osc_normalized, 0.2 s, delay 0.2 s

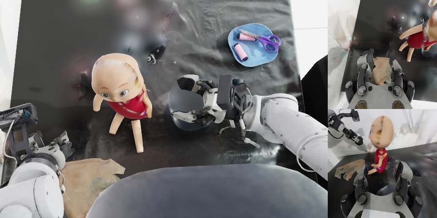R 473 -17 127, 20 97 11, 98 -19 -7, 79. L 373 251 145, 64 7 -77, 25 -96 13, 40. Camera 150 20 986, 32 -1 -95, -2 -100 0

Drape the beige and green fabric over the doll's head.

[0.002, -0.001, -0.002, -0.007, -0.008, 0.009, -0.32, -0.139, -0.001, -0.113, -0.031, 0.088, 0.062, 0.34]
